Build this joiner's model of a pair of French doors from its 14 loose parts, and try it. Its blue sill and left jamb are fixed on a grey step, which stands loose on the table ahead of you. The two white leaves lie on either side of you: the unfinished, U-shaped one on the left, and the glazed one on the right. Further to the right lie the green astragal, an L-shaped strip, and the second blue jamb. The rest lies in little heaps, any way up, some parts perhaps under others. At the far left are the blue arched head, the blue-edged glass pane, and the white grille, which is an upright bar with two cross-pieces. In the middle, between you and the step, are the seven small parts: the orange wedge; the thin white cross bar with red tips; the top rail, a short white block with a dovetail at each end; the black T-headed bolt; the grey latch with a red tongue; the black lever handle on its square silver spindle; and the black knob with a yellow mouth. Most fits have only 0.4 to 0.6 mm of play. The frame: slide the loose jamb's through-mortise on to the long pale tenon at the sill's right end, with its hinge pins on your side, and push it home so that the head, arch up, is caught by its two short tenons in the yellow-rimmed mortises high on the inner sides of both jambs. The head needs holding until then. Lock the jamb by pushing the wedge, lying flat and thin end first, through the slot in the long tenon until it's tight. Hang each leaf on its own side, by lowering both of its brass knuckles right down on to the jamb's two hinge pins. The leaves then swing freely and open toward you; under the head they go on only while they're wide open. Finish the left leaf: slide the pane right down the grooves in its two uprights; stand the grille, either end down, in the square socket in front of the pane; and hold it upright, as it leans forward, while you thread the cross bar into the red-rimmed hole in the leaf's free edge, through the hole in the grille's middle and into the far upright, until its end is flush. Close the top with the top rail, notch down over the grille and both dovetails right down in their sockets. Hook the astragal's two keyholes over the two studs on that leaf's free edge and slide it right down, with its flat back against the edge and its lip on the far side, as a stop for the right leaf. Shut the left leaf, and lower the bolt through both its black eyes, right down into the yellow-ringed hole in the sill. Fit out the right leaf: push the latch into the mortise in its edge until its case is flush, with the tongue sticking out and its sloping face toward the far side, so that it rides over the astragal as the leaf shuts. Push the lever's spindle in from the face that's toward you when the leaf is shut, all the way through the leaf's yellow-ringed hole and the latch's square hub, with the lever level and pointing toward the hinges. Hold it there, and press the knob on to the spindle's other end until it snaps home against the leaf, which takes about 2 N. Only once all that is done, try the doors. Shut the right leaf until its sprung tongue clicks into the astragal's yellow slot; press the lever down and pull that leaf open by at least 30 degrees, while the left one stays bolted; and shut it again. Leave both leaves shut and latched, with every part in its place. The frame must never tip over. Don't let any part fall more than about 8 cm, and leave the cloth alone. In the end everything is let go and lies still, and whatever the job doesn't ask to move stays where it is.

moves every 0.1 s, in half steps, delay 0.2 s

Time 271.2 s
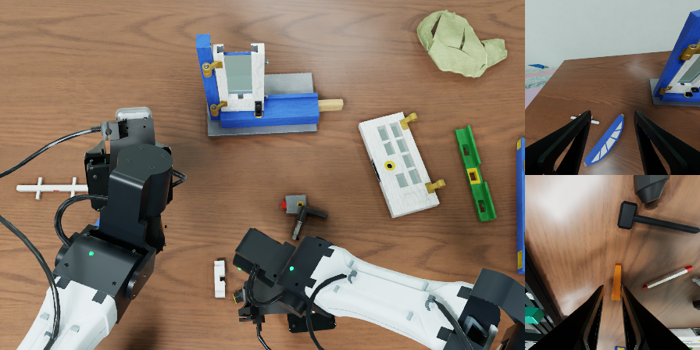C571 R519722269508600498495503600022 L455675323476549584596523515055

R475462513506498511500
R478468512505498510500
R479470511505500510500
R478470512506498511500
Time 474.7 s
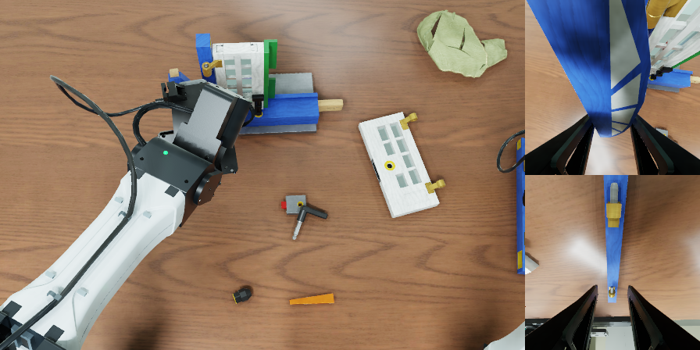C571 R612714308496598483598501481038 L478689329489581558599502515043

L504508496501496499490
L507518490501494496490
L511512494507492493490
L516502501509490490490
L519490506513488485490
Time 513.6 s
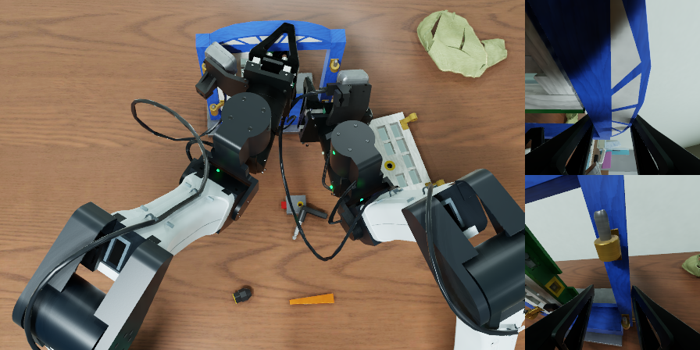C571 R525695356484516597597521512048 L511664357530499595501400499043

R500504506
R496508504500502497500
R492512503
R489514501499500499500
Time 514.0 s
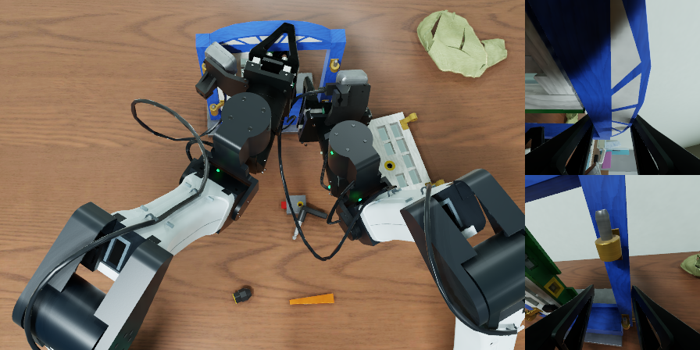C571 R525695356486516598597520511048 L511664357530499595501400499043

R487512502
R486512501
R486512501
R486512501
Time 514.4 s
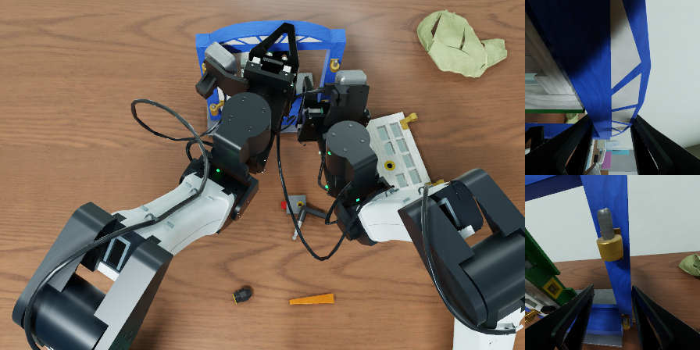C571 R525695356487516598598520509048 L511664357530499595501400499043

R486512501
R486512501497494500500
R486512501497494500500
R486512501497494500500
R486512501497494500500
R486512501497494500500
R503508497 L507512498496502499490
R520504496499496499500 L511526497492504500490
R523504486 L511528497493504502515
R526502477 L511530499493502502515
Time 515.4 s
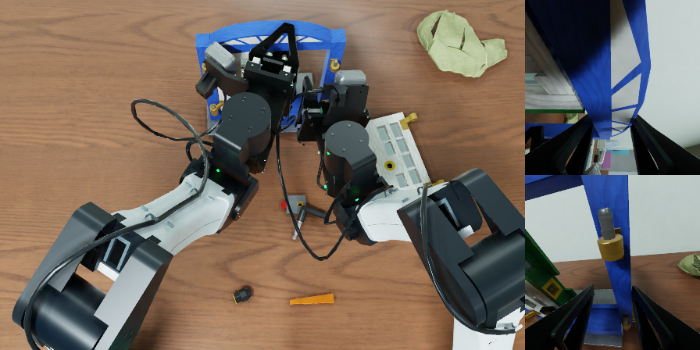C571 R525695356488516598598520509048 L511664357530499595501400499043

R523496456 L502520483496502502512
R523486448 L497514470496502499500
R523478459504506501500 L497514470
R540468477509514502500 L497518470493500499500
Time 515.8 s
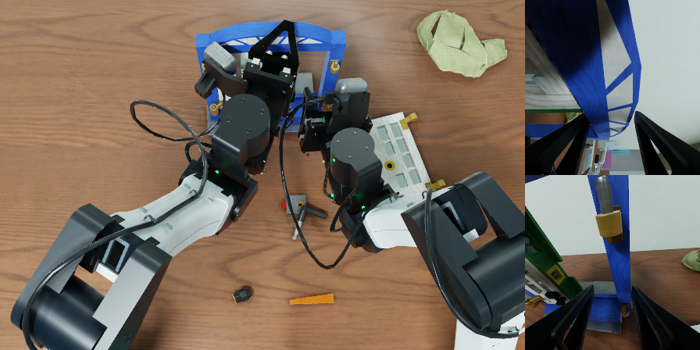C571 R524698351482520596597519515049 L510663356530498595502400497056

R552466488509520502500 L494518473
R556470489509522502500 L493516472496500496500
R553470492509522502500 L496522478494500497500
R555472496507522501500 L499536483490500499500
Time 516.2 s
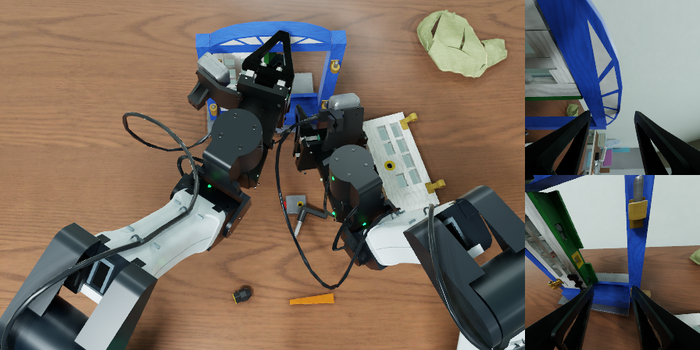C571 R521697345476521595596520520049 L508660350530495595501400494056

R555474502507524501500 L502542486489500501500
R555474504509524502500 L502540486489500501500
R555478504507524501500 L502538483490500499500
R557480506507524501500 L502536483490500499500
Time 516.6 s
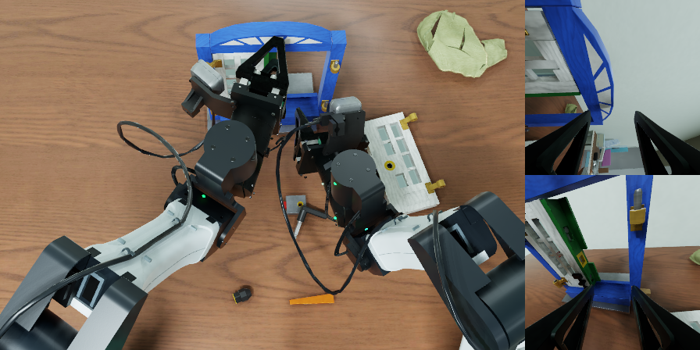C571 R521697344475521595596520521049 L506660348530495595502400494056

R556478507507524501500 L504538490490502499500
R547480508507522501500 L506538497487502499500
R541486508506518500500 L508538500487502499500
R533494505503514500500 L508538500487502499500
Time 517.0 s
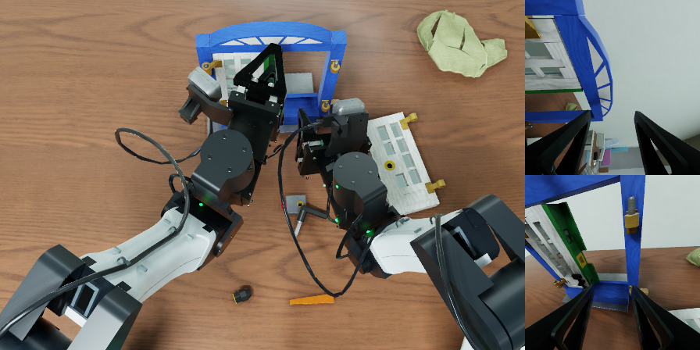C571 R522695343477519595596520519049 L505660346529494595501400493056

R521498503501510499500 L508540500487502499500
R509498502 L508542500487502499500
L507538501489502498500
L506532503490500499500
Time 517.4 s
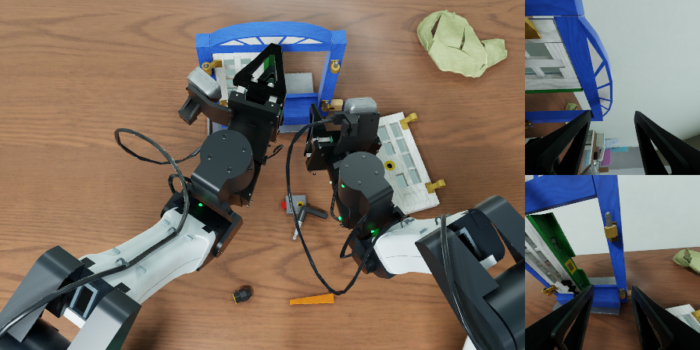C571 R527694344484518597597520512049 L505660345530495595501400494056

L504528504492500500500
L504522504
L503512503
L501506501
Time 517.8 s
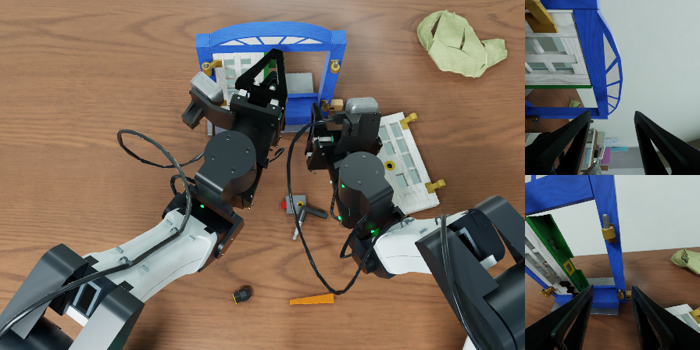C571 R527694344485517597597520511049 L506663345530498595501400498056

hold
hold
hold
hold
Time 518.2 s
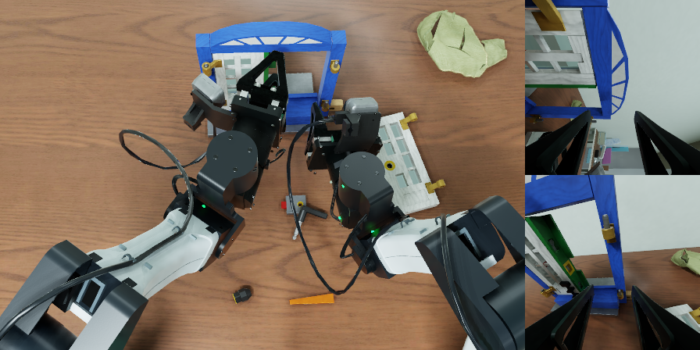C571 R527694344485517597597520511049 L506664345530499595501400499056

R501502482495494493494
R501504463492488488494
R504506439488484481500
R506506427488482478500
R507506418487478475500
R507506412487476472500
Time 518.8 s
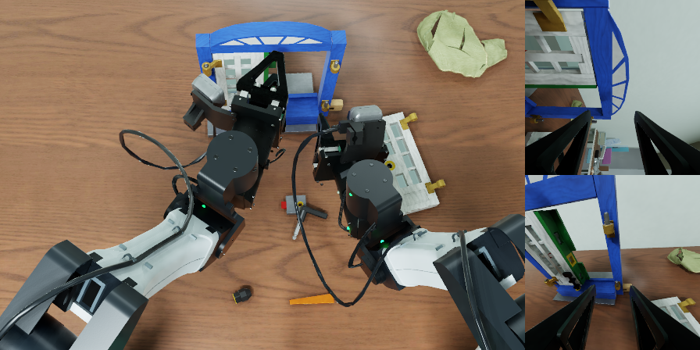C571 R529694338483522596598515514043 L506664345530499595501400499056

R500506435492480479500
R497504435492478479500
R501514425487478475500
R502512421489478476500
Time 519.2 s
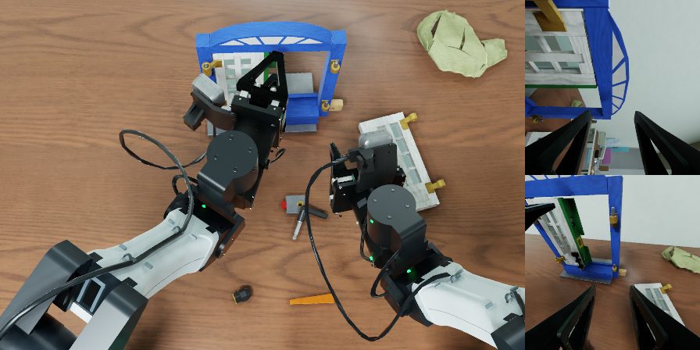C571 R532693326478530593598506521043 L506664345530499595501400499056

R500502422490476478500
R503510419487474475500
R504508418490474475500
R496488424495470476500
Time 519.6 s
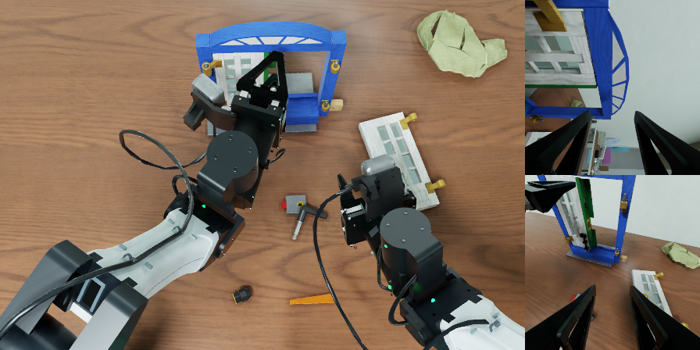C571 R535694313474540588595496530043 L506664345530499595501400499056

R492476428494466473500
R492486447491464471500
R489490471490462469500
R481502483486460471500
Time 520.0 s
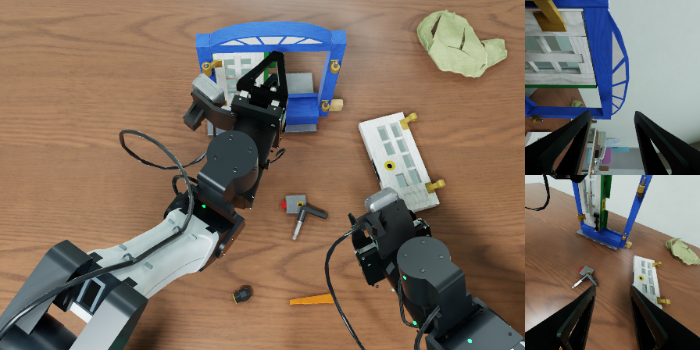C571 R538695299470551581589486543043 L506664345530499595501400499056

R481518483480458471500
R476518481480454474500
R475516480480452477500
R473508479484450482500
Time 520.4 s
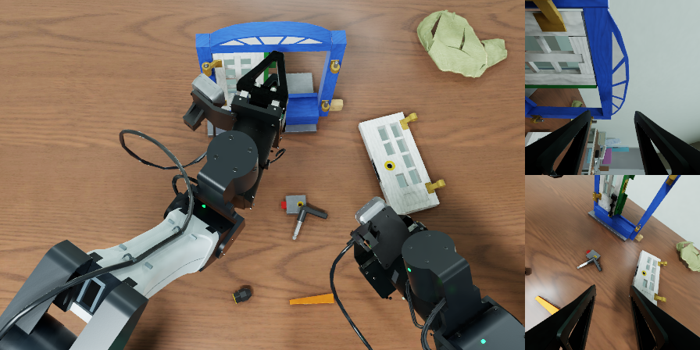C571 R538698294466564569578477559043 L506664345530499595501400499056

R472504477485448487500
R472504477484446491500
R470508476484444494500
R470510473484442499500
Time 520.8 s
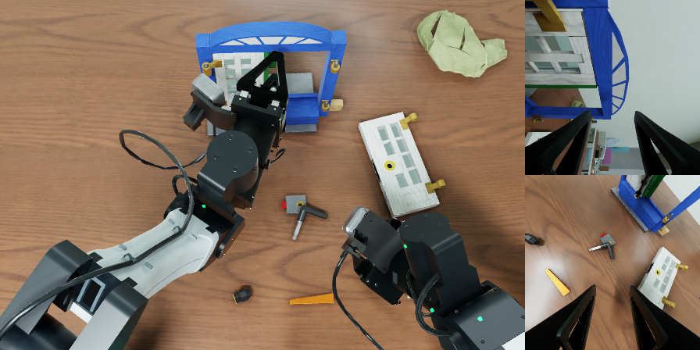C571 R537703290462576552561478576043 L506664345530499595501400499056

R470512470483440504500
R470510470485440511500
R467510470487440518500
R470512462488446522500
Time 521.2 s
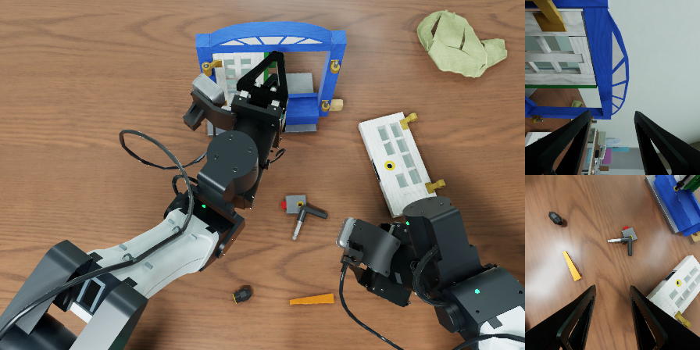C571 R536707285454583532540487591043 L506664345530499595501400499056

R472514459488452522500
R475512459490458520500
R478516459490462523500
R480514460491466525500
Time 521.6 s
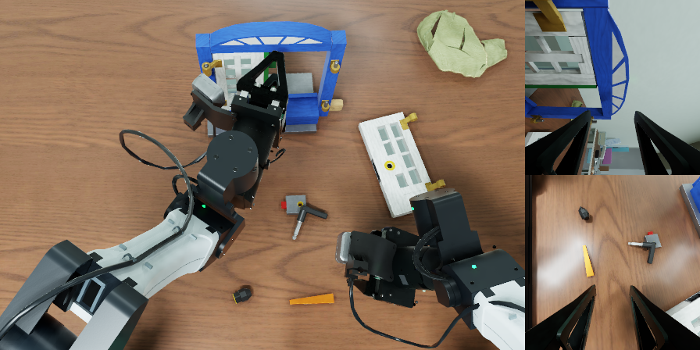C571 R534711281443581515520496598043 L506664345530499595501400499056

R481512461491472525500
R481510461493474523500
R483510465494476524500
R484510467494478524500
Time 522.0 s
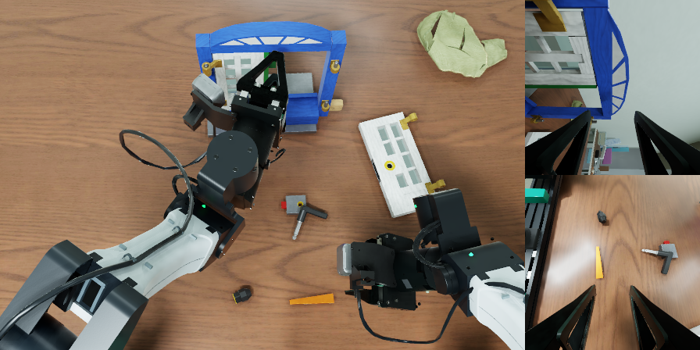C571 R533713277435576505506499600043 L506664345530499595501400499056

R486510468494480524500
R484508470494482524500
R487504475495486520500
R489500479495492514500
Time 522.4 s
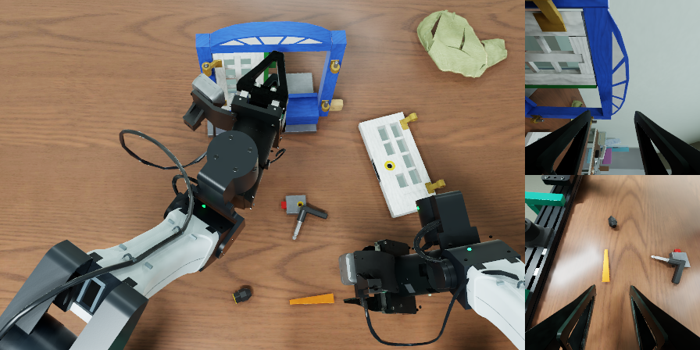C571 R532715274428569497497500600043 L506664345530499595501400499056

R491500483495494512500
R494500483493496510500
R494502483493496507500
R494502483492498506500
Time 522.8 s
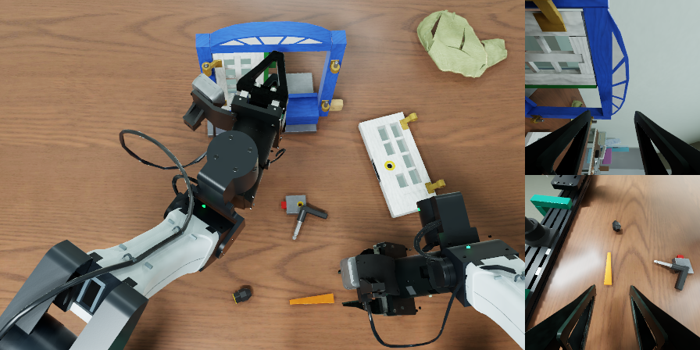C571 R531715273426567496494499600043 L506664345530499595501400499056

R494502486493498505500
R495500490494498503500
R498500493
R498500496
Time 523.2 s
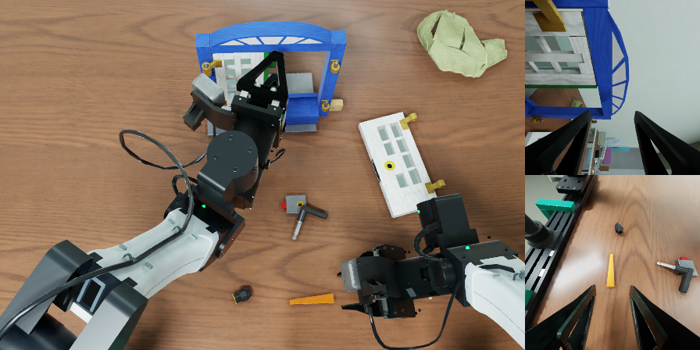C571 R531715272424565494493501600043 L506664345530499595501400499056

hold
hold
R496508496
R491514495499498499500
R490522493
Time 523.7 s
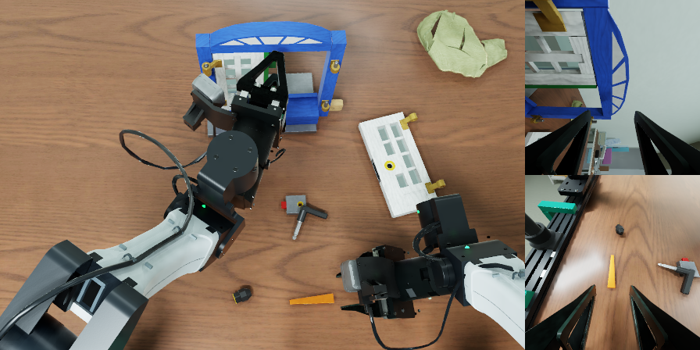C571 R530715272424564494493501600043 L506664345530499595501400499056

R491524498
R496520499
R496518499496504499500
R494516500
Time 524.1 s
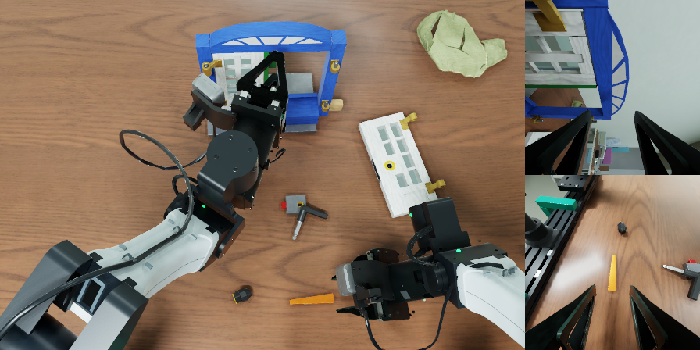C571 R529718271424564493491501600043 L506664345530499595501400499056

R494518497496504499500
R497514497496504499500
R497514497496504499500
R496514499
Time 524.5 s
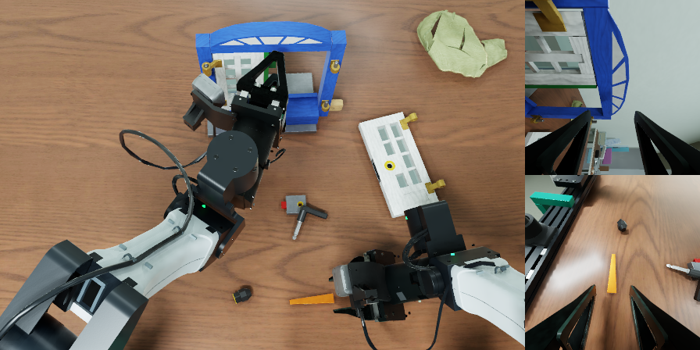C571 R528720271423564493491500600043 L506664345530499595501400499056

R496510499
R499506499
hold
hold
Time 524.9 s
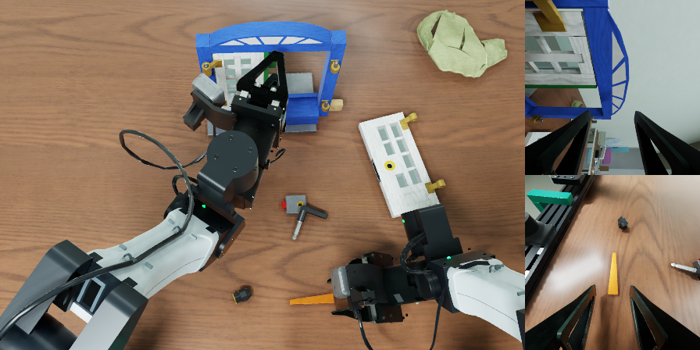C571 R528722271423564493492501600043 L506664345530499595501400499056

hold
R499506501
R497510500
R496514499
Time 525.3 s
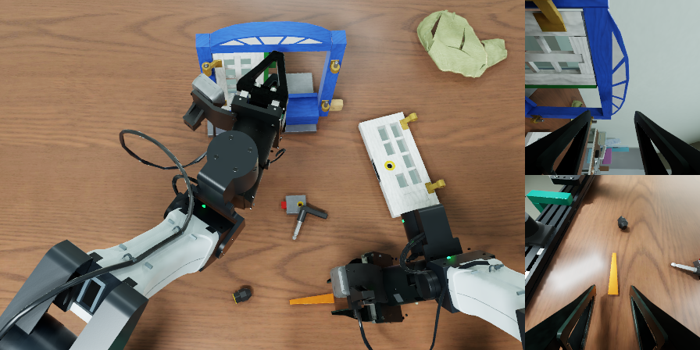C571 R528722271423564493492501600043 L506664345530499595501400499056

R496516499
R496516499
R497518497
R499516499
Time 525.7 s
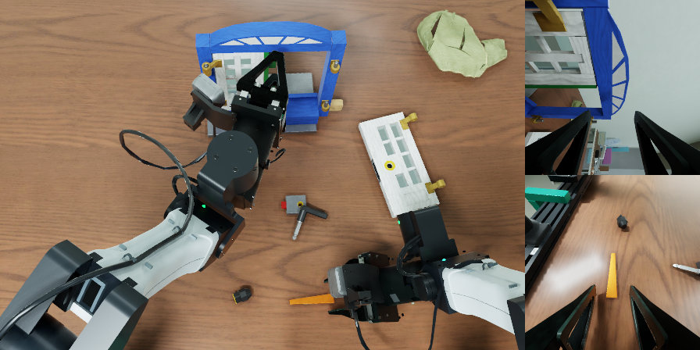C571 R527724271423563493492501600043 L506664345530499595501400499056

R500514500
R501508501
R503506500
R501504501
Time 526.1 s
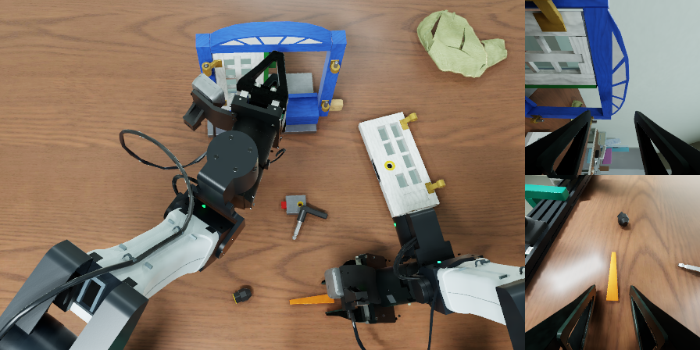C571 R526726271423563493492502600043 L506664345530499595501400499056

R501504501
R501504501
R503504500
R503504500
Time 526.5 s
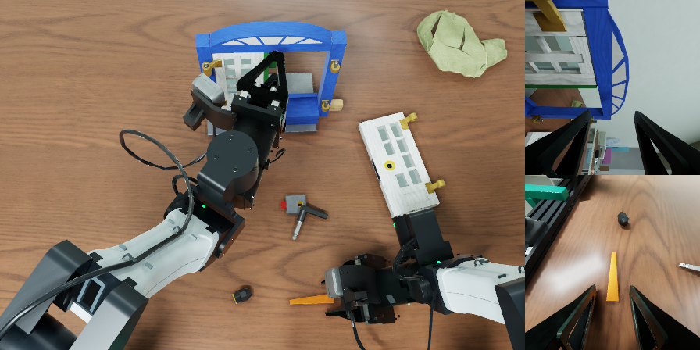C571 R526726271423563493493502600043 L506664345530499595501400499056

hold
hold
hold
R501502501501500499460
R501500501501500499460
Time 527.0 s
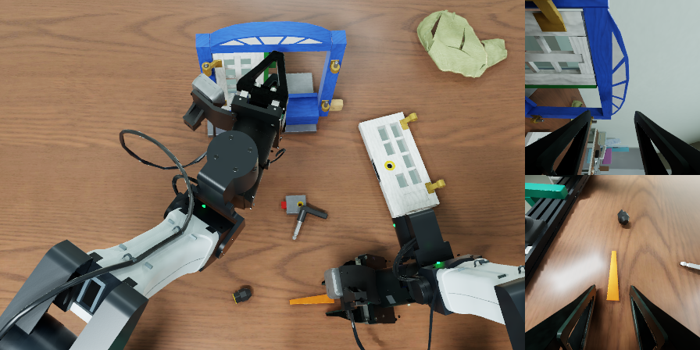C571 R526726271423564493493502600043 L506664345530499595501400499056

R501502501500500497481
R501502501500500497487
R501502501501500499487
R501502501501500499487
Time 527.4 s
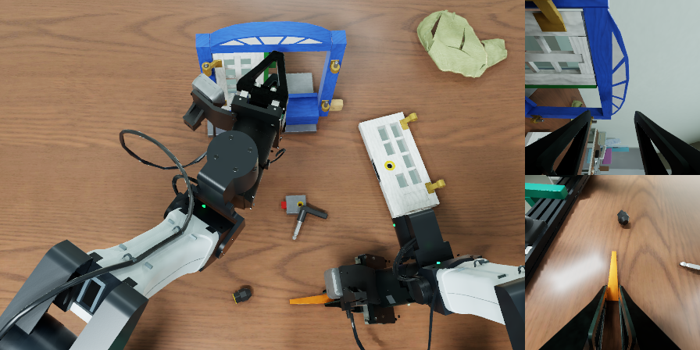C571 R526726271423564493493502600014 L506664345530499595501400499056

R505474524508502500490
R508448545517504502490
R510434549521504503490
R510426549522502506490
R510436539514504502490
R510446539513508498490
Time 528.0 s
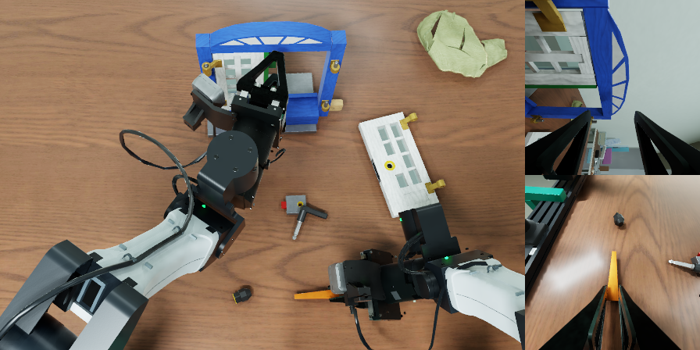C571 R528722273425566495495502600014 L506664345530499595501400499056

R505452542511512494490
R502458540509516490490
R502462542507522490490
R505464542502526489490
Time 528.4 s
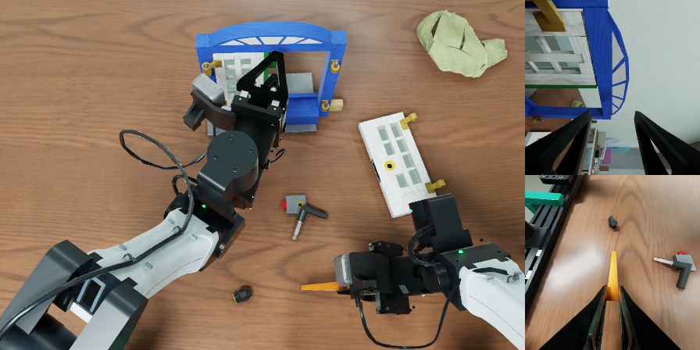C571 R530716275429570500499499600014 L506664345530499595501400499056

R505464542502528489490
R505464542504530490490
R506462544505532491490
R506462544504534493490
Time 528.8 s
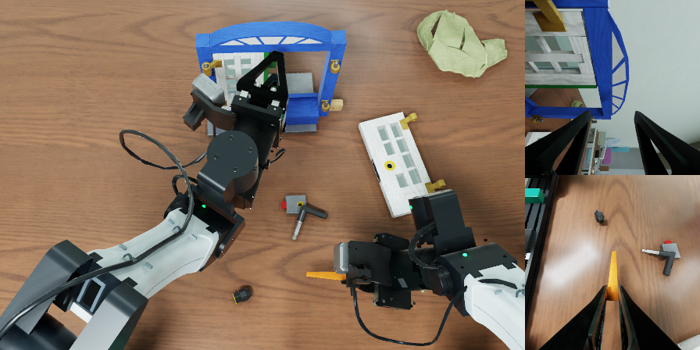C571 R532715279436576507510499599014 L506664345530499595501400499056

R507460546505536494490
R507460546507538495490
R508464542508538497490
R509468538507538498490
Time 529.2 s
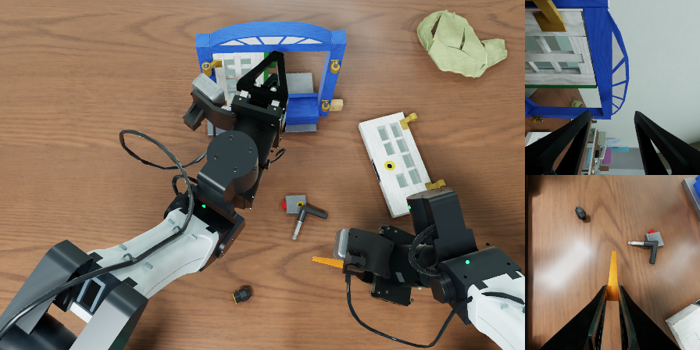C571 R534713283444581517526497597014 L506664345530499595501400499056

R510476531506538500490
R512486522503536500490
R512486519504536501490
R512488519504536501490
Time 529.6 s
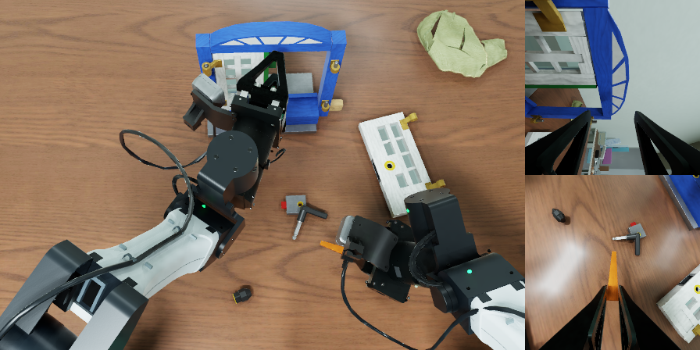C571 R536711287452583528542494590014 L506664345530499595501400499056

R511484524507536504490
R513484525509536505490
R514484523509538505490
R514484523509538505490
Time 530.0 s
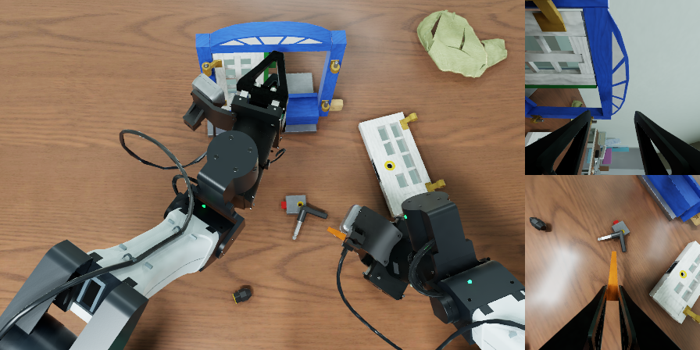C571 R538710290459582539557490582014 L506664345530499595501400499056

R513494525506536505490
R513504525503536506490
R506512535503536506490
R502514545505536507490
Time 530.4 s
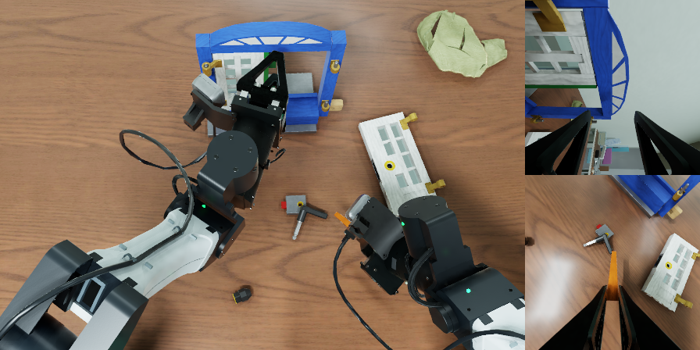C571 R539709294466580550571487569014 L506664345530499595501400499056

R493504561509534511490
R489492571512534514490
R486484566512528514490
R483482576515530516490
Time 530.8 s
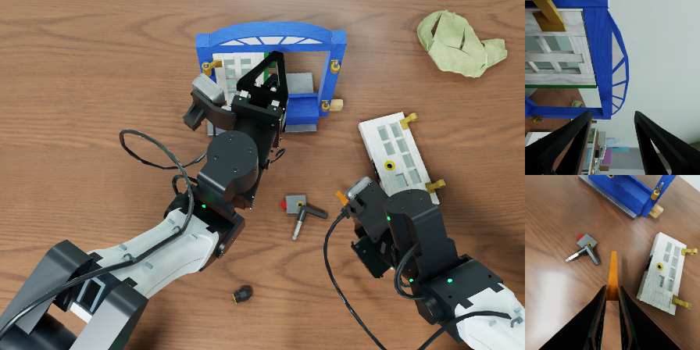C571 R538711302472577558581487557014 L506664345530499595501400499056

R478480590521532519490
R479490592518536519490
R484496586515536519490
R484492580515534519490
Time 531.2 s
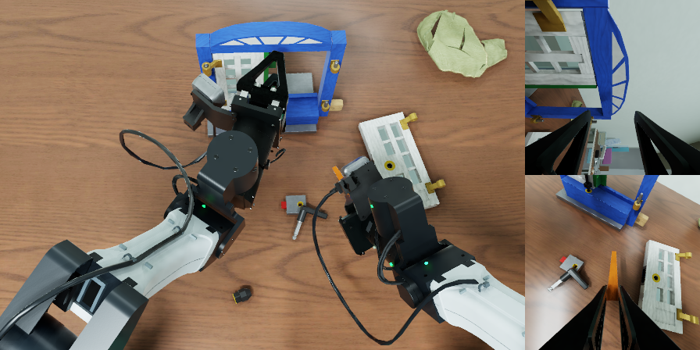C571 R536713314477570567590489542014 L506664345530499595501400499056

R485488576518530519490
R488492564515528516490
R491498554512524516490
R493500550511522515490
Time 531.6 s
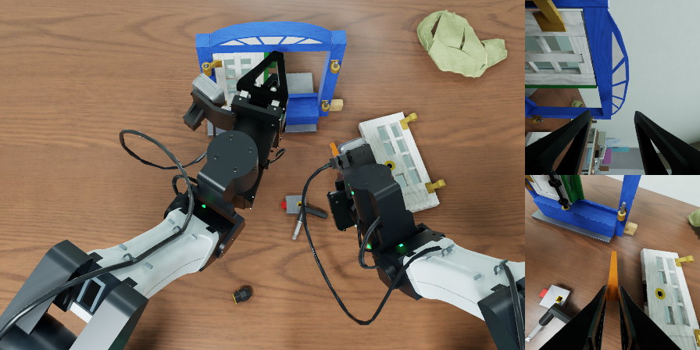C571 R534716323483565574595492529014 L506664345530499595501400499056

R492498547509520514490
R492490539509516511490
R490486534509512511490
R490486534512512511490
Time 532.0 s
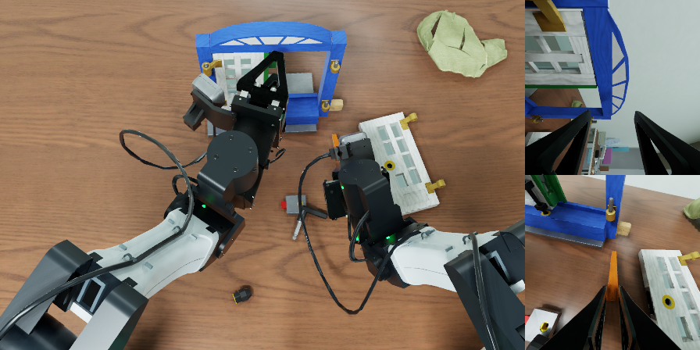C571 R534720328488563577598496519014 L506664345530499595501400499056

R489490536510510509490
R490490532509510508490
R489486533510508509490
R486480536512508511490
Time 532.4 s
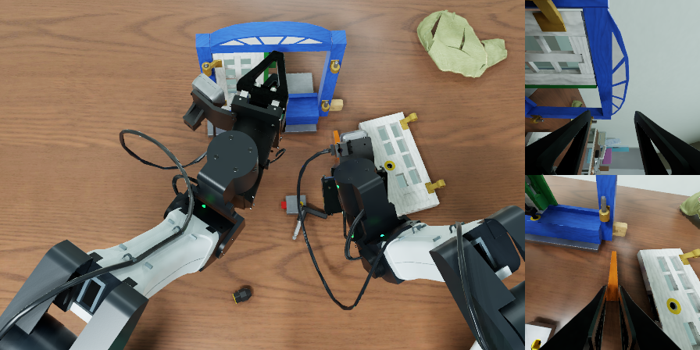C571 R535722330492562578599497513014 L506664345530499595501400499056

R486482533510506509490
R489480527507504507490
R488480525507502507490
R488478522507502507490
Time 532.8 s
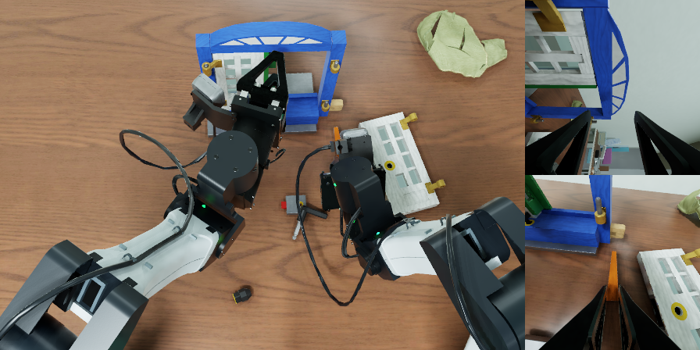C571 R534722332492560580599499510014 L506664345530499595501400499056

R488480522506502505490
R488480522506502505490
R491484516504500504490
R496494507
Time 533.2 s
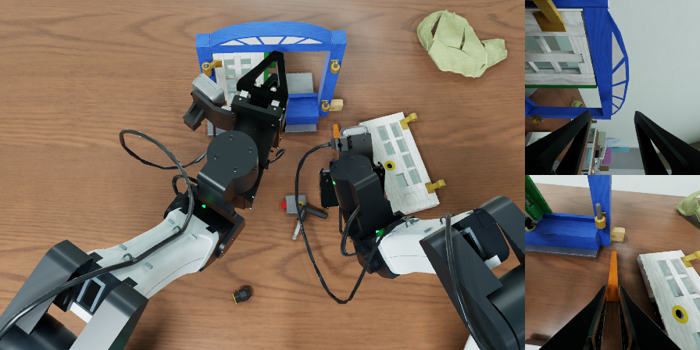C571 R534721334492559581600500509014 L506664345530499595501400499056

hold
hold
hold
hold
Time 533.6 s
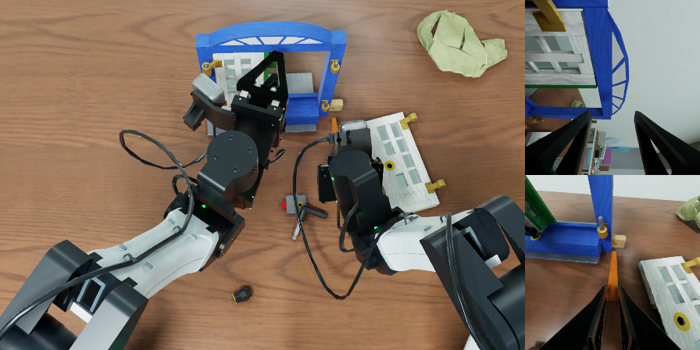C571 R533719335492557582600501509014 L506664345530499595501400499056

hold
R502502504
R502504510501500501490
R501504511
R501504511501498501490
R501498514
R502496513
